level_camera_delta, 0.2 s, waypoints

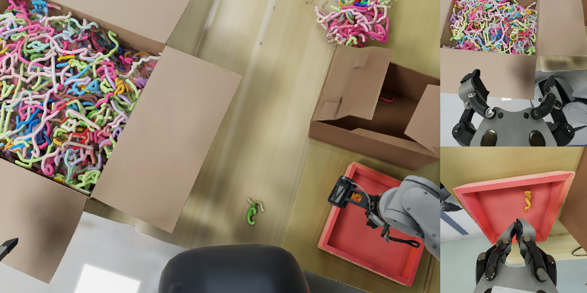R 364 1153 100, -3 100 4, 50 -2 87, 0. L -452 929 51, 27 60 75, 94 -2 -33, 121. Camera 1259, 0 98 22, 100 0 0

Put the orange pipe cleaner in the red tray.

R501502499500500500500
